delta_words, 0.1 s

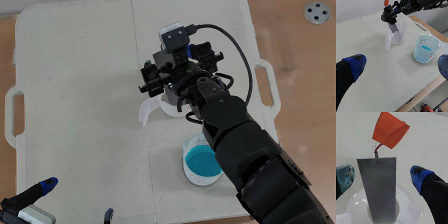R -1 806 439, -33 60 72, 91 -1 42, 70. L -130 687 138, 47 28 84, 88 -6 -47, 93. Camera 913, 0 93 37, 100 0 0

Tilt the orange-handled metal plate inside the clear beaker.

R left 2 up 2 tipaway 0 open 1
